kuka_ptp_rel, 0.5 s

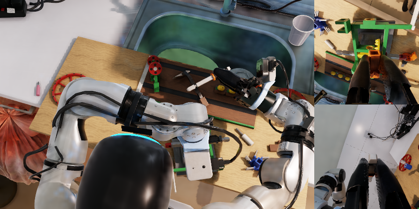R joints -55 -48 17 49 90 73 63, 349 -116 222, 31 92 25, 39 11 -91, 9. L joints -120 21 -83 -10 -23 26 -73, 198 -87 149, 11 -13 -99, -25 96 -15, 15. Camera -90 -50 860, 47 8 -88, 16 -99 0

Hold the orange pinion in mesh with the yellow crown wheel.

R: GRIP(0.0)
L: PTP_REL {A1 2.56, A2 -2.97, A3 -0.75, A4 1.70, A5 0.14, A6 0.11, A7 2.62}
L: GRIP(0.0)
